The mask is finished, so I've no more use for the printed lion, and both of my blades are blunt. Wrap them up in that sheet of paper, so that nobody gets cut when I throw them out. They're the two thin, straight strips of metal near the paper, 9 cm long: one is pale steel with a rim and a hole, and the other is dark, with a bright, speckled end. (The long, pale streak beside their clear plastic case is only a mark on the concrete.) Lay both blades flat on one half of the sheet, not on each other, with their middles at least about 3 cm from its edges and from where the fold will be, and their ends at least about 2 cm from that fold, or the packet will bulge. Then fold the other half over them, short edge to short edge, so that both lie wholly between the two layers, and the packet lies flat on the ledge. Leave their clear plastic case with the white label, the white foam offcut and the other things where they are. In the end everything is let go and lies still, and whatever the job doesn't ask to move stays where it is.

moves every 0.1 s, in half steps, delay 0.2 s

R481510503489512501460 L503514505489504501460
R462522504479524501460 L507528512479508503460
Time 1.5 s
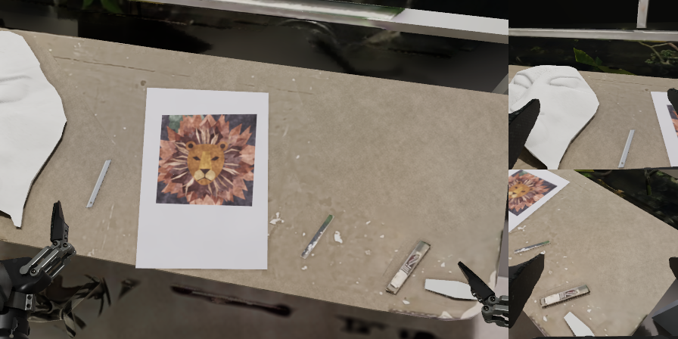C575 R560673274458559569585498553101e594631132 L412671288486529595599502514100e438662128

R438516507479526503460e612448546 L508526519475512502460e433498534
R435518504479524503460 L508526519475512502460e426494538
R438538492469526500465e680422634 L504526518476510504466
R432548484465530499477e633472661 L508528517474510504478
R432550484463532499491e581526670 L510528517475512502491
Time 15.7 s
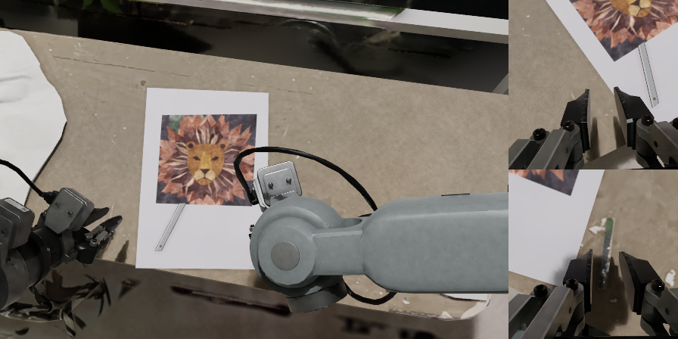C575 R498710282495598522596499527025e589609264 L432701288528585545585500447031e379568203

R508510486504506501500 L440462501517504490540
R503504490 L442456501519504491539
L444460500517502490526
Re494488509 L465476501510500494511
Re494486509 L477476502507500496500
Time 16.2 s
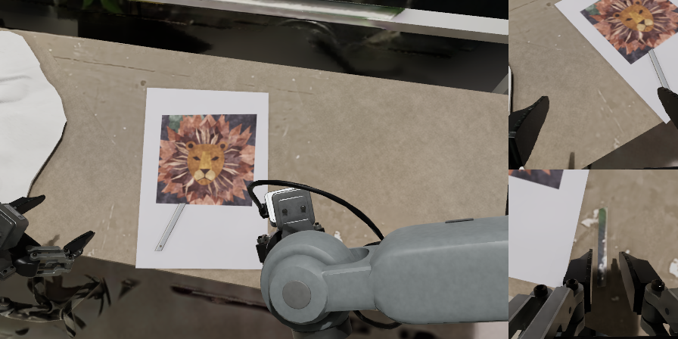C575 R499712280495596526598500521025e591611263 L420691287539573555582499443097e371568187

L487470503509504496500e488508466
L483470502509502496500e489508464
L487476503507500496500
L491480502505502495500
L493482504
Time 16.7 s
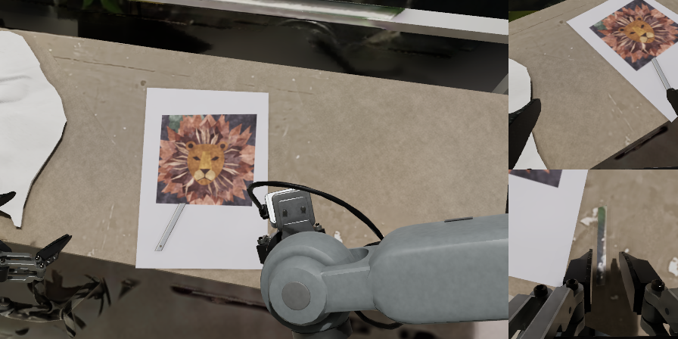C575 R499712279495596526598499522025e590609263 L416686287542569559581500441099e369569180

L490484506504500499500
Re494486509 L493484504
Re494486509 L494486500505500497500
L496488501
L494492500
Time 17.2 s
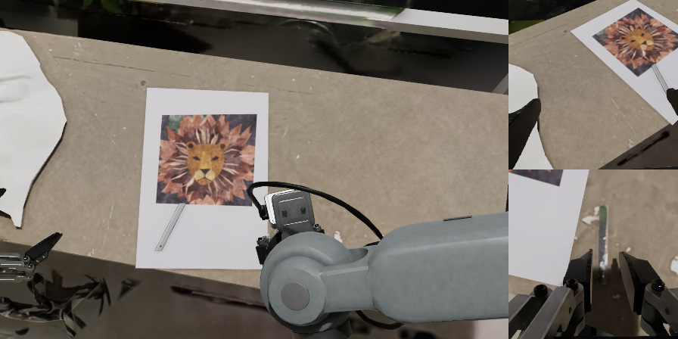C575 R499712279495596526598500522025e590608264 L414681287545565561580501440099e368569177

L496496501
L496496501
hold
hold
hold
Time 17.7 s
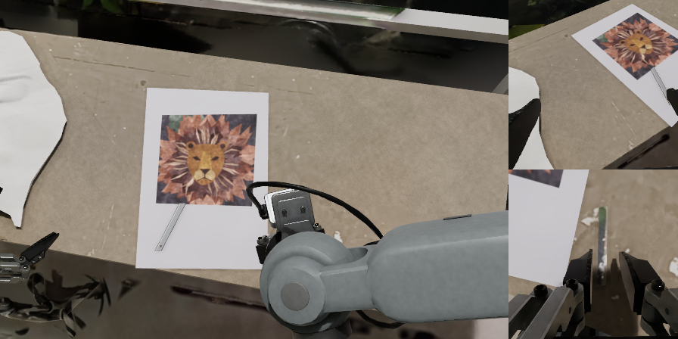C575 R499712279495596526598500522025e589608264 L414681287545564562580501440099e368569176

hold
R498506499
R498510501
R501510504
R503512505500502500500
R501514504
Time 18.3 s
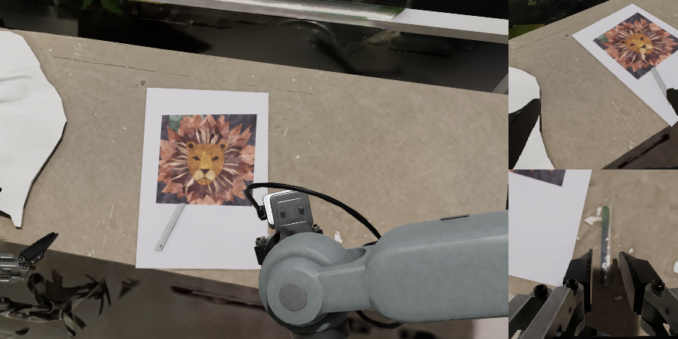C575 R499713279494596526598500522025e589608265 L414680287545565562580501441099e368569176

R501512504
R501512504501502498500
R501512504
R503512503
R505512503
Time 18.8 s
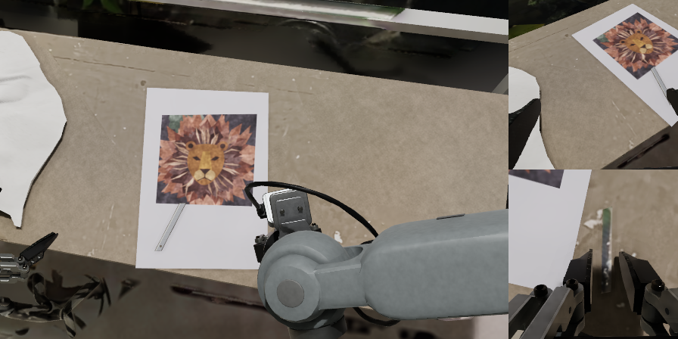C575 R498715280494596526598500521025e588609265 L414680287545565562580501441099e368569176

R503514503
R501512502
R503510503
R501508502
R504510501
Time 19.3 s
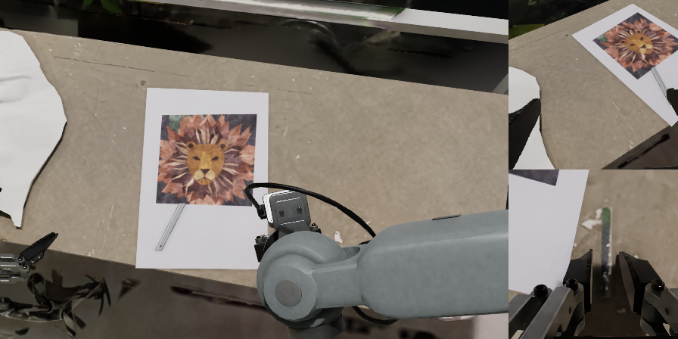C575 R498717280495596526598500521025e587610265 L414680287545565562580501441099e368569176

R502510501
R502510501
R500500500
R500500500
hold
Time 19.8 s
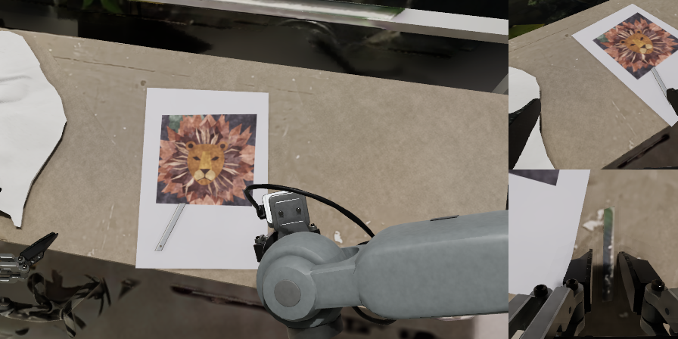C575 R498718281495596526598500521025e587610265 L414680287545565562580501441099e368569176

hold
R503502503500500500493
R503504503500500500493
R501504502500500500495
R502504501
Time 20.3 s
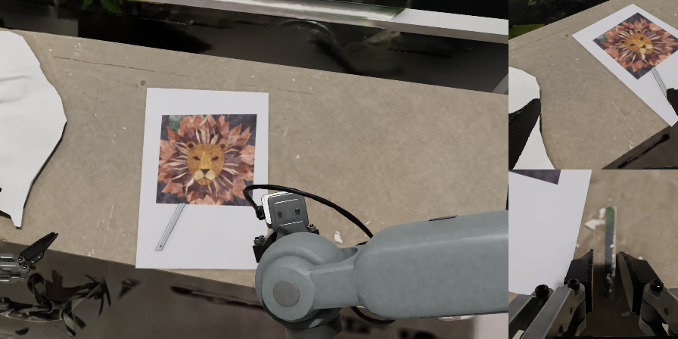C575 R498718280494596526598500521021e586611265 L414680287545565562580501441099e368569176

R504502501
R504502501
R502502501
R502502501
hold
R502502501
R502502501500500500480
R502502501500500500480
R502502499500500500489
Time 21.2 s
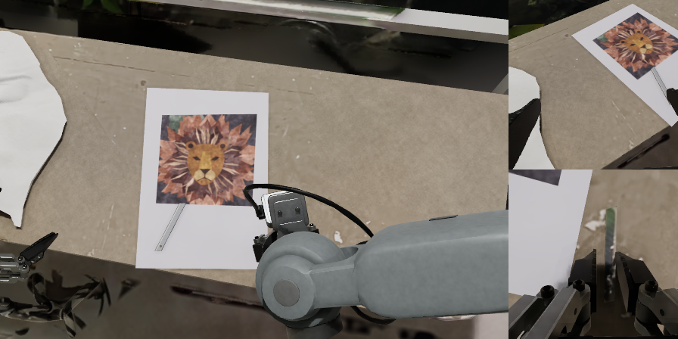C575 R498718281494596526598500521012e586611265 L414680287545565562580501441099e368569176

R502502499500500500493
R502500501500500500493
R502500501500500500493
R502494499
R502488499
R500470500
R496452501
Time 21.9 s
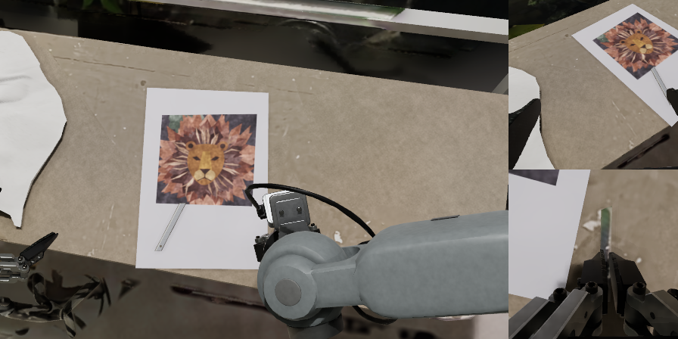C575 R499718280495596526598500520008e587610265 L414680287545565562580501441099e368569176

R493462502
R492484500
R496496499
R496496499
R496496499
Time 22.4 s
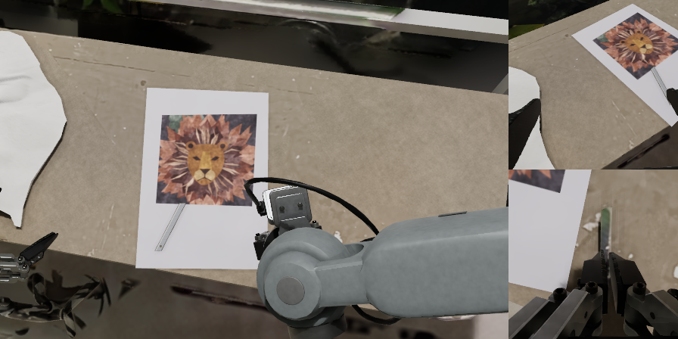C575 R498713281495596526598500521008e588608265 L414680287545565562580501441099e368569176

R496496499
R496496499
R498498501
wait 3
R477498508500486500493
R455496515500472500493
R446496523502468501493
R452500527501468498493
R452502525501466498493
R451502529502468499493e470500511
R452512525501470498493e466506510
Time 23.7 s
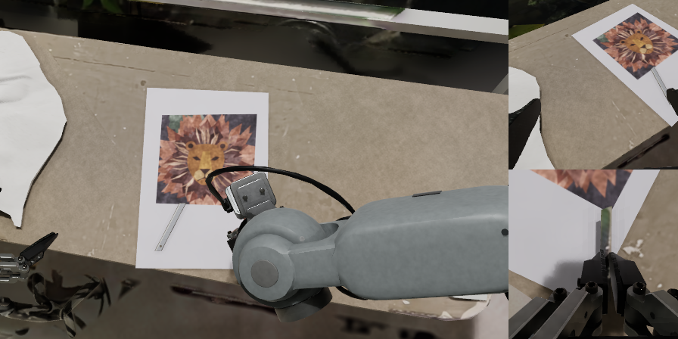C575 R485711284487596523588500548008e581606268 L414680287545565562580501441099e368569176

R453520523500476500493
R473516518500486500493
R496520509
R503524503e488492505
R504524499e486488507
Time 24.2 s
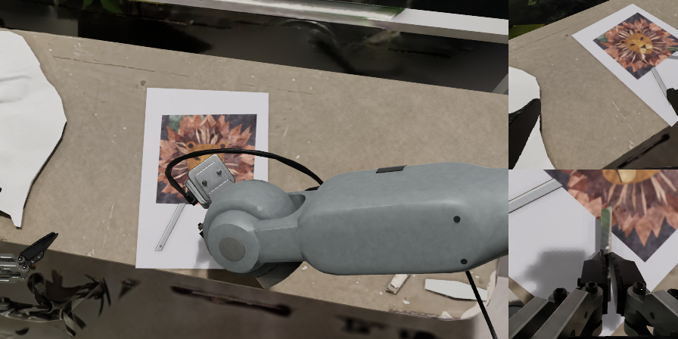C575 R475714289483596521578500563008e574607271 L414680287545565562580501441099e368569176

R506516502
R505508503500500500515
R504504501500500500515
R504500501501502498512e494484507
R504494501e494478509
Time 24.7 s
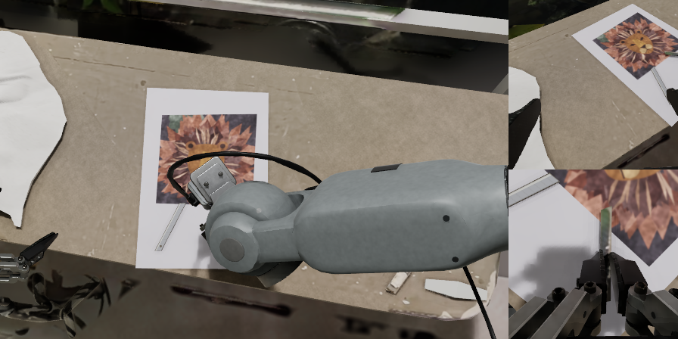C575 R475717288483596520577500563014e572605272 L414680287545565562580501441099e368569176

R503474503
R504458501
R502470501
R500488500
R504500499
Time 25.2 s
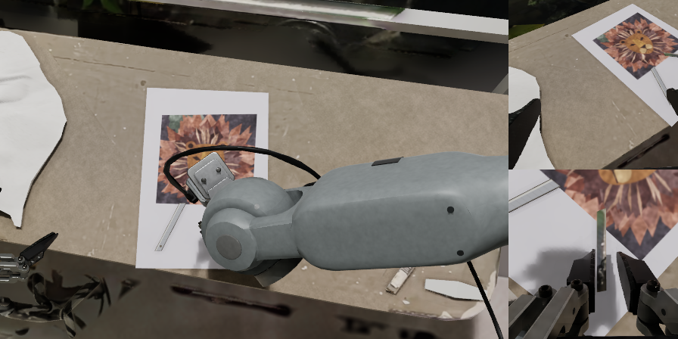C575 R476712289484597521578500562021e572601273 L414680287545565562580501441099e368569176

R504502499
R504502499
R504502499
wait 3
R497496528501490502500
R491490558501482504500
R494486571503486505500
R493488573503486505500
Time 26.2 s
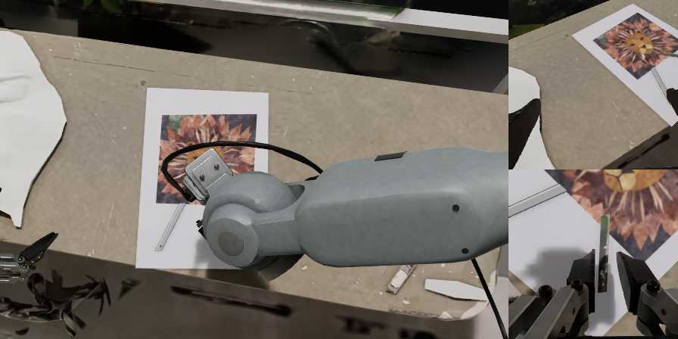C575 R475710292481596519573501569021e572599273 L414680287545565562580501441099e368569176

R489494572503480505500e478458513
R494496571503484503500e471452515
R495494575504484501500
R492496577503482503500
R493496573503486503500
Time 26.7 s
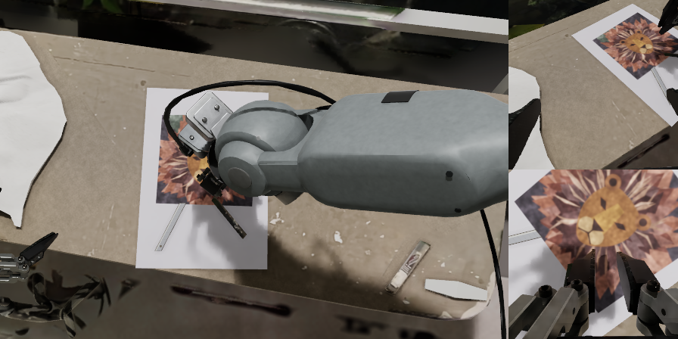C575 R472709306474595517562503578021e570592275 L414680287545565562580501441099e368569176

R496500571503486503500e460472510
R491502574503482505500e447470511
R497498576506484502500
R498502578504486501500
R490504570503482505500
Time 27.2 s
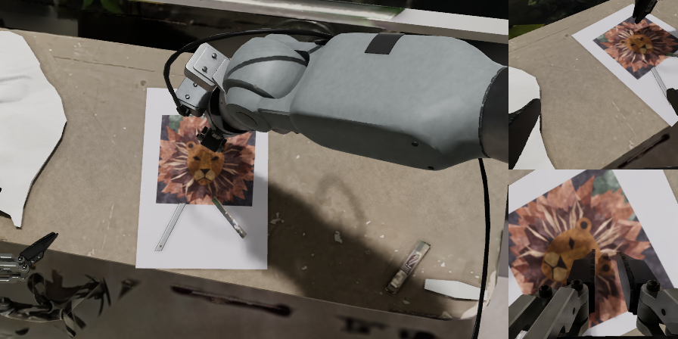C575 R469709322468594513548504588021e561587277 L414680287545565562580501441099e368569176

R494506569503486503500
R502506548502494501500e463500501
R497508536503494503500e465502499
R498510531504490501500
R502512532502492501500
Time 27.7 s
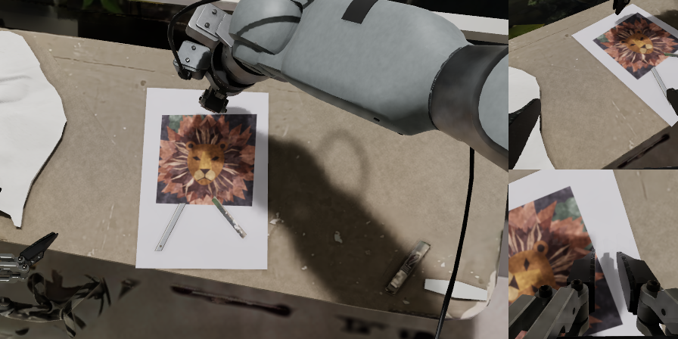C575 R467710336463592510536504593021e550589277 L414680287545565562580501441099e368569176

R497510526501494502500
R500508523
R500506516502496501500
R496506514
R496506514500496500500
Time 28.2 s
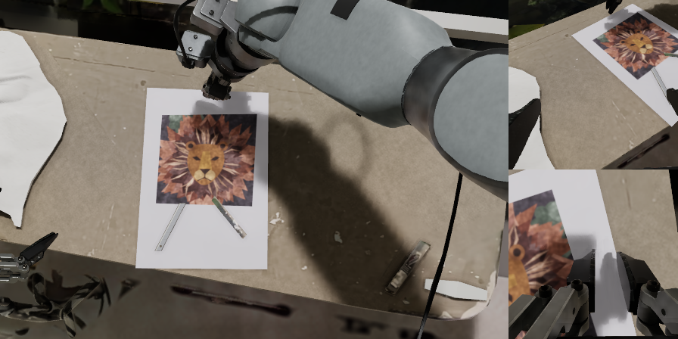C575 R467712341462592509531503595021e545592276 L414680287545565562580501441099e368569176

R496506514500496500500
R498504514502496501500
R499502510
R499500504
hold
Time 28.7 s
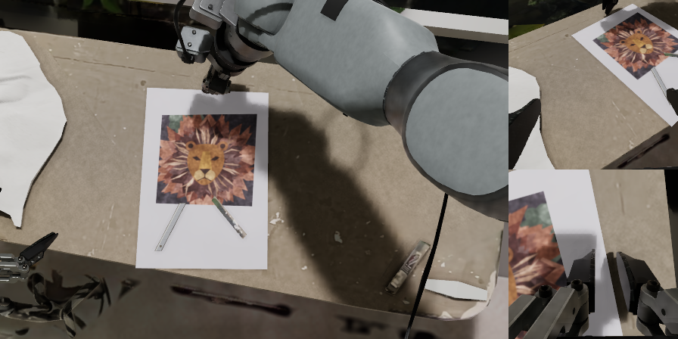C575 R467714344462592509528503596021e542595276 L414680287545565562580501441099e368569176

hold
hold
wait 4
R500504500
R500510500
R501514498
